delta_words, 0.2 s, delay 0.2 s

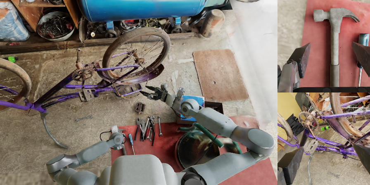R 28 999 458, -87 18 46, 47 57 67, 79. L -166 1442 247, -8 97 23, 96 1 28, 65. Camera 1555, 0 92 40, 100 0 0

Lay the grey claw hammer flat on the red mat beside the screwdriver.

R right 0 open 1 L left 4 up 28 away 10 tipaway 1 ccw 1 open 5
